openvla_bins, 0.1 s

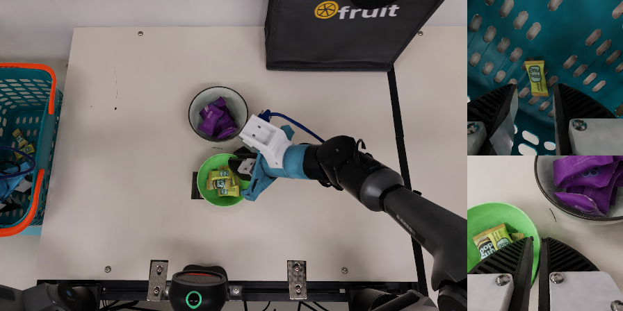R 8 8 676, -63 -1 77, 50 -77 40, 6. L -509 102 797, 1 28 96, 77 -62 17, 33. Camera 847, -1 -27 -96

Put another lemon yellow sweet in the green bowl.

128 128 128 128 128 128 0 127 130 136 129 127 129 91
